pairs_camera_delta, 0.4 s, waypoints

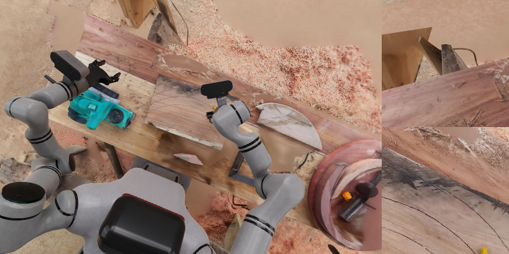R 103 -56 857, -1 -9 100, 98 -20 -1, 27. L -296 -209 780, 36 -52 78, 77 64 7, 64. Camera 920, 0 9 -100

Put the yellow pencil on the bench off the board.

R: position x=+1 y=+0 z=+12 rotation rx=+0.0 ry=+0.2 rz=+0.0 grip=+1
